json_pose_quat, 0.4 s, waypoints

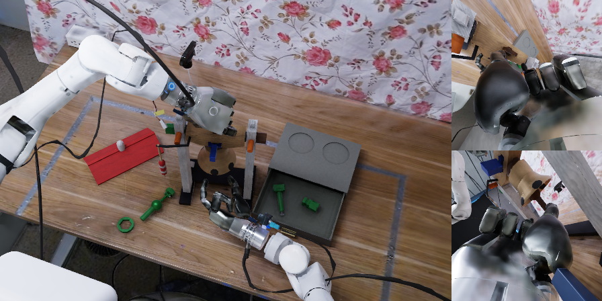R 542 -33 135, 87 46 18, 46 -89 0, 52, tips -3 -141 241, -3 -205 242, 9 -149 145, 31 -152 138, 49 -153 126. L 562 -20 358, 49 10 -86, 21 -98 0, 49, tips -37 142 228, -36 202 226, -17 159 128, 3 162 122, 21 171 111. Camera -113 -283 1311, 53 19 -83, 33 -94 0
{"right": {"position": [0.542, -0.033, 0.135], "rotation": [0.185, -0.623, -0.151, -0.745], "gripper": 0.052, "thumb": [-0.003, -0.141, 0.241], "index": [-0.003, -0.205, 0.242], "middle": [0.009, -0.149, 0.145], "ring": [0.031, -0.152, 0.138], "little": [0.049, -0.153, 0.126]}, "left": {"position": [0.562, -0.020, 0.358], "rotation": [0.026, -0.960, -0.102, -0.259], "gripper": 0.049, "thumb": [-0.037, 0.142, 0.228], "index": [-0.036, 0.202, 0.226], "middle": [-0.017, 0.159, 0.128], "ring": [0.003, 0.162, 0.122], "little": [0.021, 0.171, 0.111]}}

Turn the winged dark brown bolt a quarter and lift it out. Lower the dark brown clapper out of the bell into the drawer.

{"right": {"position": [0.584, -0.010, 0.142], "rotation": [0.183, -0.624, -0.150, -0.745], "gripper": 0.032, "thumb": [0.001, -0.152, 0.239], "index": [0.001, -0.193, 0.241]}, "left": {"position": [0.579, -0.013, 0.327], "rotation": [0.024, -0.957, -0.092, -0.275], "gripper": 0.052, "thumb": [-0.037, 0.143, 0.228]}}
